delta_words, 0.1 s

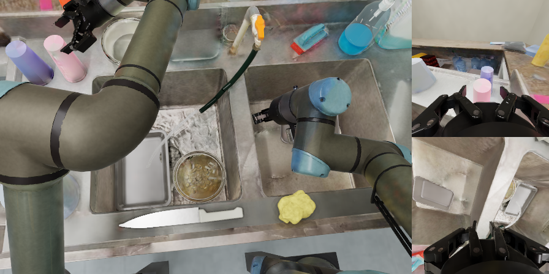R 196 793 332, -22 94 25, -92 -12 -36, 36. L -379 709 523, -82 48 -31, -35 0 94, 88. Camera 1175, 4 95 32, 100 -4 0

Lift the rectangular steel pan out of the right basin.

R right 27 down 35 away 32 tipnear 3 cw 5 tipright 4 close 1 L right 0 tipaway 0 close 1
